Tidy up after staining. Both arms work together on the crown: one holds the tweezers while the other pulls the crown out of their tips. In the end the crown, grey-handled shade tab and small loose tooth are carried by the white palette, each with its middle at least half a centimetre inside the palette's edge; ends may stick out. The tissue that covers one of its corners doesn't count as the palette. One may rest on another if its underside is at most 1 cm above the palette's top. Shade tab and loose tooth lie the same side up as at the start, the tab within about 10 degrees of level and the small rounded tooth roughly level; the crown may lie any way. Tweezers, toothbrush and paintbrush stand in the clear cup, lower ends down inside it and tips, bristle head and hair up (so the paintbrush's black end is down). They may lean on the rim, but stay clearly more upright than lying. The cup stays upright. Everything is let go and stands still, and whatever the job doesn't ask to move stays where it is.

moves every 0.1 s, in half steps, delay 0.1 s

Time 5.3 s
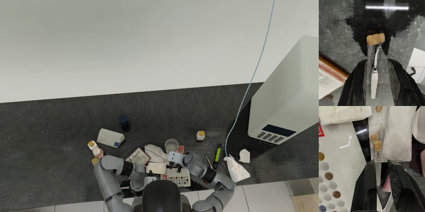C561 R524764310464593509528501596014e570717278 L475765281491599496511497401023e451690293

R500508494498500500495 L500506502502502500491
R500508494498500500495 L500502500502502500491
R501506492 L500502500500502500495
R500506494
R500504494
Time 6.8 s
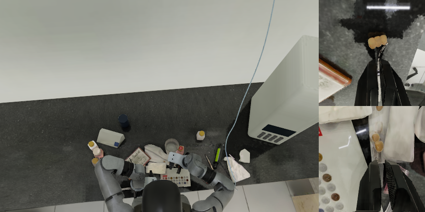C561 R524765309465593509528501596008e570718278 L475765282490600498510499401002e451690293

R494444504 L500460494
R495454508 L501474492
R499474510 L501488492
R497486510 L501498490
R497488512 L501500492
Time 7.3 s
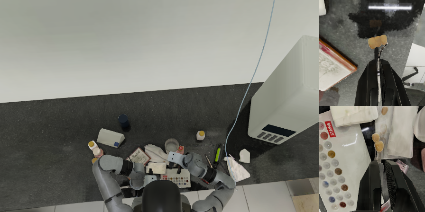C561 R524759308465593507528503596008e570716279 L474760283490600499510500400002e451684292

R497488512 L500498494
R497488512 L500498494
R497490510
R498494506
R500496504
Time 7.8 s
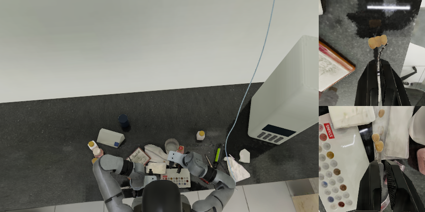C561 R523758309465593508528502596008e570715280 L475760282490600497510498401002e451684292

hold
hold
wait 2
R502500496 L512490507501502486499
R507500490500498500493 L523478516502504472499
R513502481500494500493 L534470527505508460499
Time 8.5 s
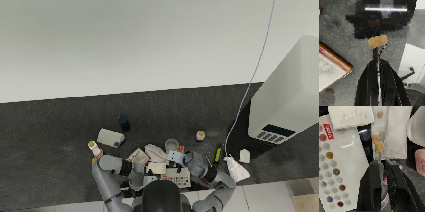C561 R524757309464593509527501596008e570715279 L475759282495600496511496401002e449683291

R516506473498494500493 L538468527505510456499
R518504467498490500493 L540466529507510456499
R519504463498490502493 L540466527505510456499
R521504461500488502493 L542466527505510456499
R519504461500488502493 L540466527505510456499
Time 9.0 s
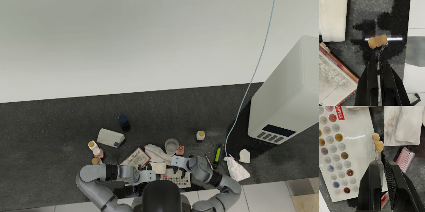C561 R528758303465593507522501597007e575713274 L483752286526596497507495400002e437681281

R516506469500490502493 L540466527507510456499
R512508475500492502493 L538464529507508456499
R505512482 L538462531507508456499
R503514490 L538462531507508458499
R502512494 L524474524506506472499
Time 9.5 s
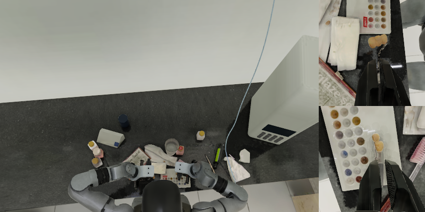C561 R531760298463593504516502599007e579712268 L491746291556583495500494400002e432683274

R504512496 L522476522506504474499
R504514494 L521476520506502474499
R504514496 L520474522504502474499
R504512494 L513480517505502482499
R504512494 L511484515505502484499e496516498
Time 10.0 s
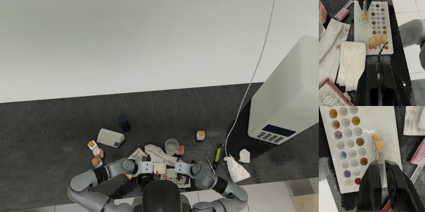C561 R531760298462593505516501599007e579712268 L496741293570571494497495400002e431685273

R504512494 L511486513505502486499
R504512494 L511484517505502486499
R502512494 L509482517507502488499
R502510494 L509486513505500488499
R502510494 L507488513505500488499
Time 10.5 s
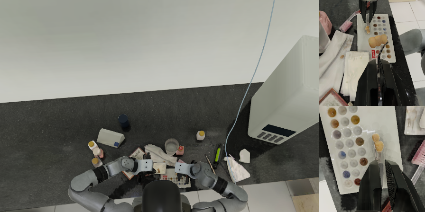C561 R531761298463593505516501599007e579713267 L499739295577564494495496400002e430687273

R504510494 L507488511503500490499
R504510494 L505490508503500492499
R502506496498500498514 L503494508
R500502498498500500510 L502494506
R500502498498500500506 L502494506
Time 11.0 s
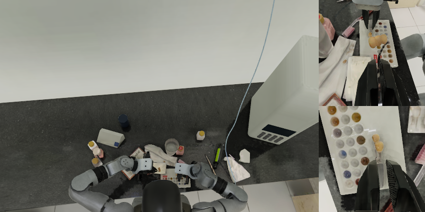C561 R531762297463593504516502599013e579713267 L500738297580559494495497400002e430688274

L502496506
L502496506
L500496504
hold
hold
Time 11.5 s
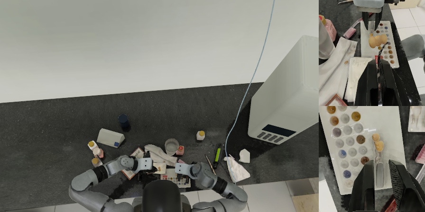C561 R532763297463593504516502599017e579713267 L500737297581559495495498400002e430688274

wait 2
R496474502500498502500
R492450501502496506500
R474432500501492520513
R458430499500488532513
R446428502501484540507
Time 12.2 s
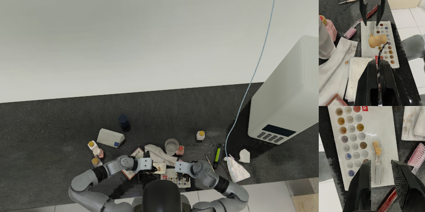C561 R530756297459591503514502599023e580711268 L500737297581559495495498400002e430688274

R444428500501482542500
R446430500501484542500
R448430502501484540500
R448430502501484542500
R448428502501484542500
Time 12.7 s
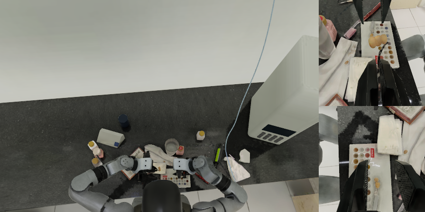C561 R517740298431573496499503600029e578713269 L500737297581559495495498400002e430688274

R454434503499484538500
R458438503500486534500
R476462502500492522500
R490482499499496510500
R498494500
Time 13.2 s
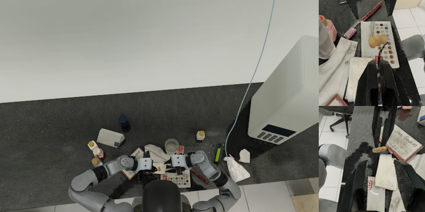C561 R508728298417555489488501599029e574716273 L500737297581559495495498400002e430688274

R500496500
hold
hold
hold
hold
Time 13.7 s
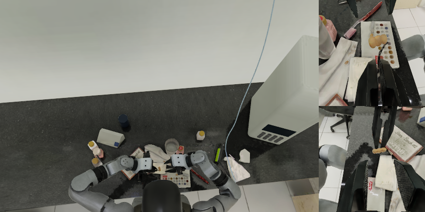C561 R508728298417554489488502599029e574716273 L500737297581559495495498400002e430688274

hold
hold
R486506499
R472514496
R468520494
R475522492
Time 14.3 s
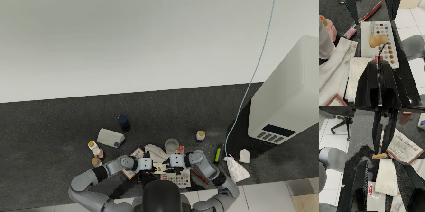C561 R505728298416553488487502599029e573717274 L500737297581559495495498400002e430688274

R478520496
R478520496
R484514497500500498470
R494510498500502498470
R498506498500500498482
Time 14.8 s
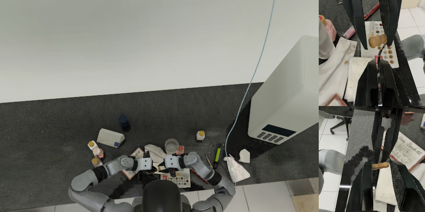C561 R500731297416553488487502599019e570719275 L500737297581559495495498400002e430688273

R498504498500500498482
R498504496500500498482
R502498496
R506492496
R514478497
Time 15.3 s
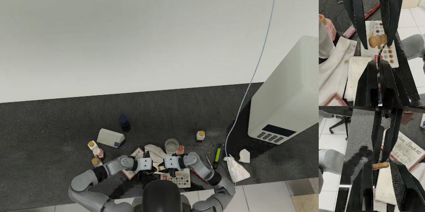C561 R500731297416554489488501599019e570719275 L500737297581559495495497400002e430688273

R520468497
R516476499 L496506502
R508486503 L492512501498498506499
R502494500
hold
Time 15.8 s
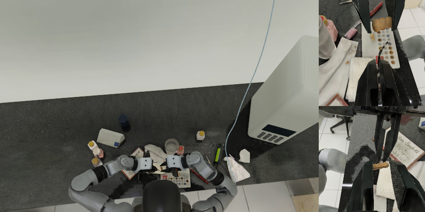C561 R503728297417554489488502599018e572717276 L500737297581559495496498400002e430688274

hold
hold
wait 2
R504510500500502496490 L509480511500496494499
R506520500501504492490 L518460523501492490499
R510530501499506488490 L527438538503486484499
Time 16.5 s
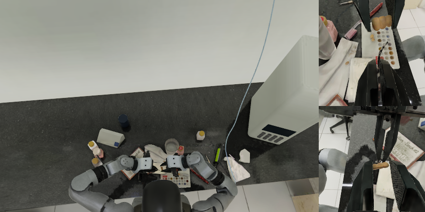C561 R503727297417555489488502599018e572717275 L501736298582558496496498400002e431688274

R512536501499506486490 L531430544503484480499
R514538499497506486490 L533426544504484478499
R512538499499506486490 L538428551504484478499
R514538501501508484490 L540436555501484480499
R514540501501508484490 L540442559501482482499
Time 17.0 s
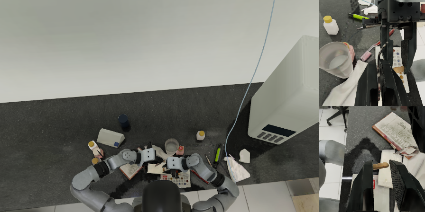C561 R505734297422562492492503600018e573717274 L508723307588547505506499400002e433686277

R514540499499508484490 L541452565503484484499
R514540499499508484490 L543462569503486486499
R514538499501508484490 L543468573503486486499e537522543
R514540501501508484490 L543476577503486486499e541526541
R516542501499508484490 L544482579505486488499
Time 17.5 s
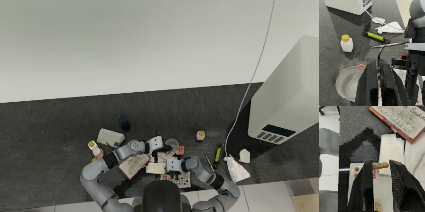C561 R508742297429570497498503600018e574717273 L519717319592537512514497401002e440688285

R514540499499506484490 L539488577507488490499
R518544499499508482490 L522516556507490492499
R520550499499510480490 L509542537506492494499
R516538499501508484490 L501534518504496498499
R514538499501508484490 L501538510
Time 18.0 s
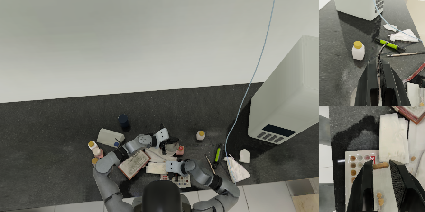C561 R511750297438578500504503600018e574718272 L525723330593533518520496402002e448696291

R514540499501508484490 L499542508
R512534499499506488490 L502538504
R510532499499504490490 L500528506506500498499e506532496
R508532499499504492490 L502526504e506530496
R506530498501502492490 L504520506506500498499
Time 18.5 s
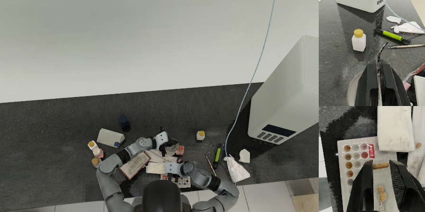C561 R514756297445584503509502600018e573718272 L525734330592533518521496402002e450702291

R502524498 L503510508506500498499
R500518498 L502508506
R500514498 L502508504
R500510500 L502502504
R500510500 L502500504
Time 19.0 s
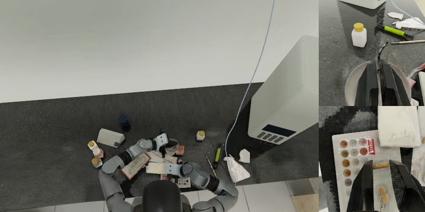C561 R515760297448585503510502600018e573719271 L525739331593533519521497402002e451707291

R500510498 L502502502
R498510498 L502504502
R498510498 L502502502
R498510498 L502502502
R500508498 L504500502
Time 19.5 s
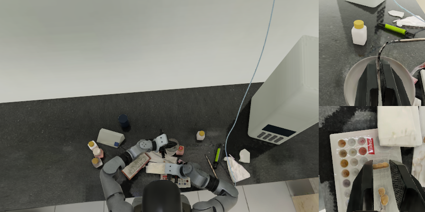C561 R515761297448585503510502600018e573720271 L525741331593533519521497402002e452708291

R500506498500500500514 L504496502502500498514
R500504498500500500510 L502492502502500498514
R500504498500500500507 L502492502502500498509
L502492502
L502492502
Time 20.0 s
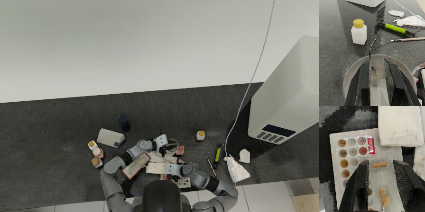C561 R515762297447585503510502600028e573720271 L525742331593532519521497402014e452709290

L502492502
L502494502
L502494502
L502494502
hold
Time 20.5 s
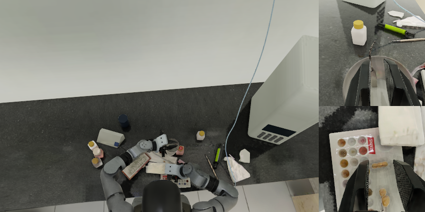C561 R515762297448585503510502600028e573720271 L525741331593532519521498402014e452708290

hold
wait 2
R500492500 L484492497
R500486500 L468482494
R500478500 L451472488500502500540
R498474504 L443464480498504498540
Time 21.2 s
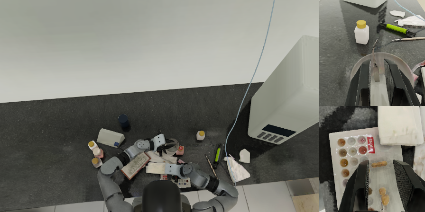C561 R515761297448585504510501599028e573720271 L521739331592532521522499402022e449707289

R500480502 L457470481498506498540
R495484514498512496485 L457472481498508498534
R490484525498522494485 L449470480498508498522
R492486525496522494493 L447472486498504498508
R496496528497524492500 L449470482498506496500
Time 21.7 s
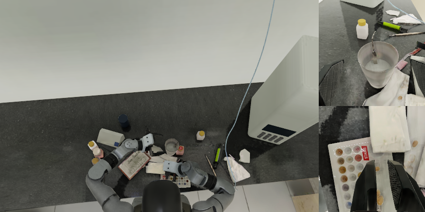C561 R513758299449586506515502599014e570720274 L509733328593533518520499402081e440701285

R493500536497528490500 L443468480498508496500
R494502534497526492500 L447470486498506498500
R500504530497526490500 L455476485498506498500e480496474
R500502530499524492500 L461478487e483500479
R493500520494520494500 L459482491
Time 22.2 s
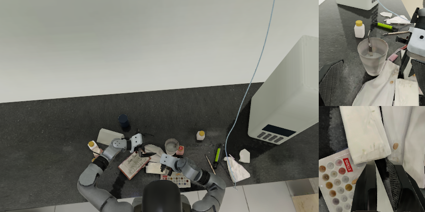C561 R511758306456589514533501594013e562723279 L498727325594532514515498401082e434697279

R489498509492516497500 L469484492500504498500
R493500508494512498500 L475490492
R491498509496510498500 L476492496
R493496514498510498500 L478494498
R491496511496510500500 L482496497
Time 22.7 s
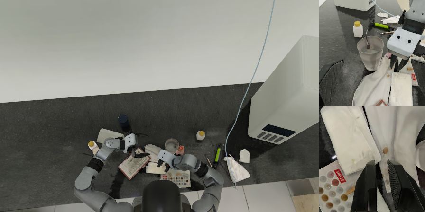C561 R510759310463591518546501589013e559720284 L491723323594531511512500401082e432696276

R493496512498510500500 L484498497
R493494512498508500500 L484498497
R493494512498508498500 L486498499496500498500
R493494512498506498500 L486498499
R493494508498504500500 L488498501
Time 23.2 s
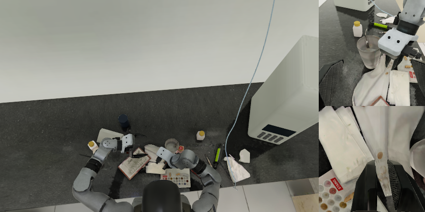C561 R509759313466592520553501585013e557719286 L488722322594531511512499401082e431695275

R496494504 L492498499
R496494502e506488506 L492500501
R494492502e506488506 L494500502
R494494502 L496500502
R494494500 L496502502
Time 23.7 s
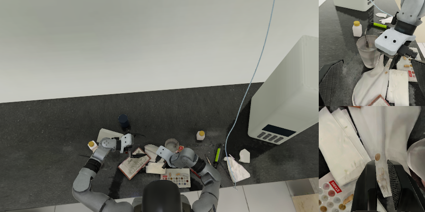C561 R509759314467592520554501584013e557718287 L487722322594531510511499401082e431695274

R498494500 L496502502
R498496500
hold
hold
hold
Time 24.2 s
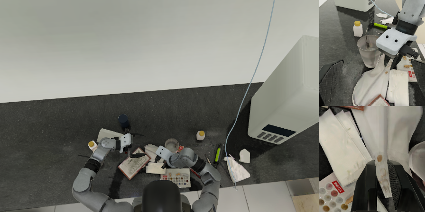C561 R508759314466592520554502584013e557718287 L487722323595531511512498401082e431695274

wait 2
R496512502500510500500
R488524501500520500500
R490528499500518500500
R498522502500510500500e508498499
R504518502e520484503
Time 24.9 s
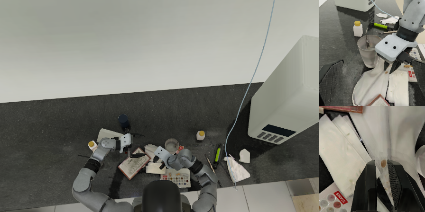C561 R507762314468592523560501580013e554721286 L487722323595531511512498401082e431695274

R504520496
R499518492
R504514498
R504512498
R504510498e512488503
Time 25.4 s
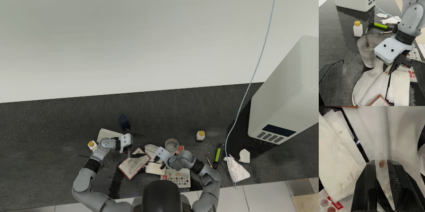C561 R508765314468592523561501579013e557719286 L487722323595531511512498401082e431695274

R500506498500500500495e510488505
R498504496498500500495
R496502494
R500502496
hold
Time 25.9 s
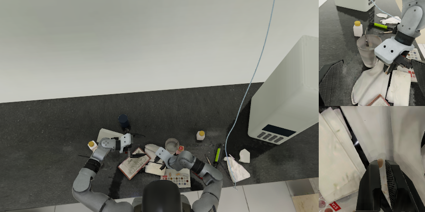C561 R508765314468592524561501579008e558718287 L487722323595531511512498401082e431695274

hold
R500502498500500500492
R500502498500500500492
R500502498500500500494
R500502498500500500494
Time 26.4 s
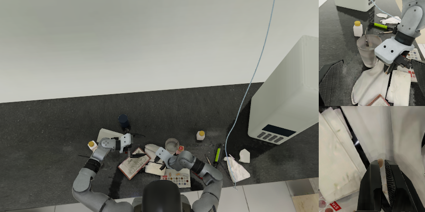C561 R508765314468592523561501579007e558717287 L487722323595531511512498401082e431695274

R500502498500500500494
R498488500
R496474500
R494462500
R490454505
R492466503
R492482501e503484508
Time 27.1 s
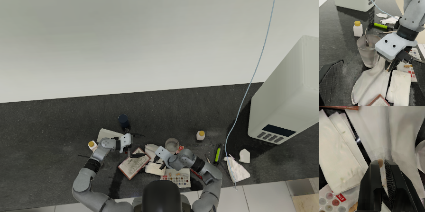C561 R508761313469592523561501579007e558716288 L487722323595531511512498401082e431695274

R496490504e504488506
R496492504
R496494502
R496494504
R498494504
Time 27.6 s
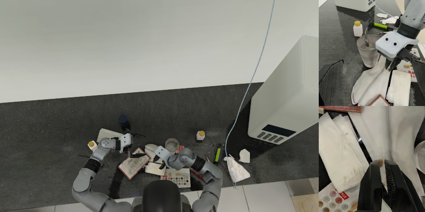C561 R507760313469592523561501579007e558715289 L487722323595531511512498401082e431695274

R498496504
hold
hold
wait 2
R515500485500504500494
R530500470500506500494
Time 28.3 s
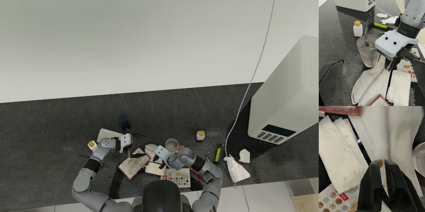C561 R507759314469592524561501579007e559715288 L487722323595531511512498401082e431695274

R541500455500508502494
R540498453500508502494
R533496456500508502494
R525496466
R520502471500504502494e530490476
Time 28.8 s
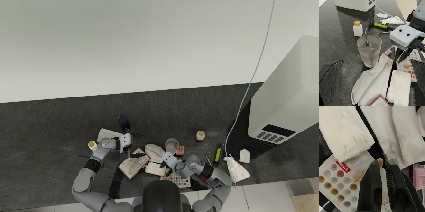C561 R516759306471592525566501575007e567716282 L487722323595531511512498401082e431695274

R518508477e526492478
R514512479500504502494
R511512483
R511508489
R508506495
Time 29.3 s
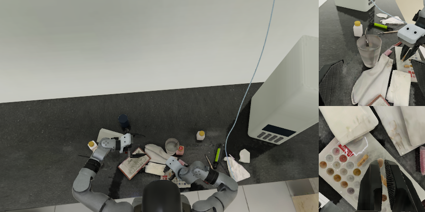C561 R520760301470592526568502573007e572715277 L487722323595531511512498401082e431695274

R504510496
R504514498
R504516498
R504516496
R504512496498502498514
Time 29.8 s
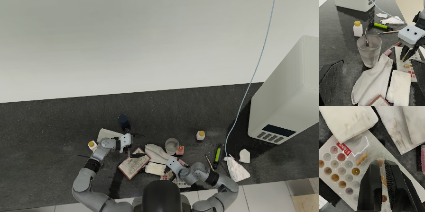C561 R520762300469591527568501573007e573716276 L487722323595531511512498401082e431695274

R502508496498502498513
R502508496498502498509
R502506496
R502506496
R502506496
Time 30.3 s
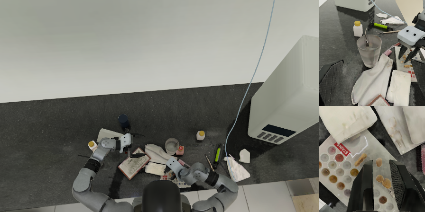C561 R520762301470592527568501573018e573716275 L487722323595531511512498401082e431695274

R502504496
hold
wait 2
R500486500
R502472500
R521466510496494502500
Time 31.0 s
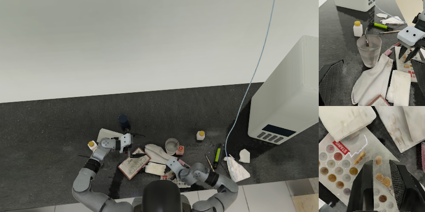C561 R521762300471592527569501572018e573716275 L487722323595531511512498401082e431695274

R542470523494488502500
R556482534492486499500
R553490538496490498500
R546494533498492498500e516462499
R540494529500494498500e514462501
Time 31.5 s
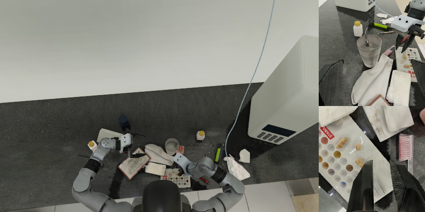C561 R529758304469593518563506577018e577709275 L487722323595531511512498401082e431695274

R528496522500494498500
R521500516
R521498518500496498500
R519496517
R515496517
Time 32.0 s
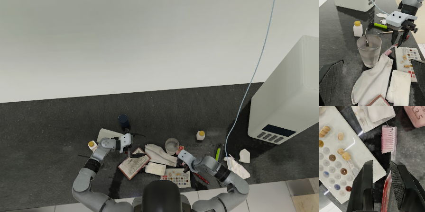C561 R535758307469594515560507580018e579704275 L487722323595531511512498401082e431695274

R515496515500500498500
R515494517
R517494515502498498500
R513496513
R509496513
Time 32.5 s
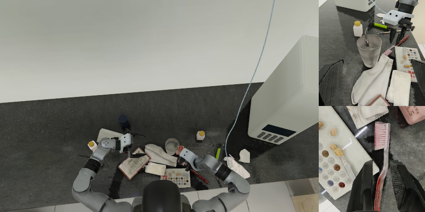C561 R537758308469594513559508581018e579702275 L487722323595531511512498401082e431695274

R503494510
R503494510
R503492510
R503492510
R503494508
